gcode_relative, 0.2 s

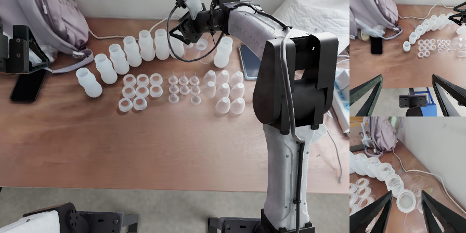R 584 2 121, 42 75 -52, 88 -48 3, 58. L 273 277 304, 46 -1 -89, 1 -100 2, 98. Camera 50 -10 564, 43 2 -90, 4 -100 -1

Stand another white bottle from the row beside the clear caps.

T1 G91 G1 X-0.8 Y-0.1 Z-19.3 A-0.3 B1.8 C0.0 S58.7
